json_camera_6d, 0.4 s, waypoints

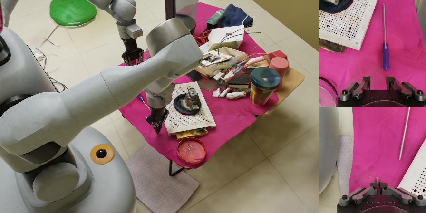R -8 100 1252, 0 64 77, 75 -51 42, 5. L -100 -137 1360, 12 78 61, -85 40 -34, 30. Camera 1038, 0 -64 -77
{"right": {"position": [-0.008, 0.100, 1.252], "rotation": [-0.665, -0.576, 0.474, 0.747, -0.513, 0.424], "gripper": 0.005}, "left": {"position": [-0.100, -0.137, 1.360], "rotation": [0.514, 0.479, -0.712, -0.850, 0.400, -0.344], "gripper": 0.030}}

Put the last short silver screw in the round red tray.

{"right": {"position": [0.000, 0.077, 1.217], "rotation": [-0.664, -0.580, 0.472, 0.748, -0.512, 0.423], "gripper": 0.000}, "left": {"position": [-0.100, -0.137, 1.360], "rotation": [0.513, 0.480, -0.712, -0.850, 0.399, -0.344], "gripper": 0.030}}
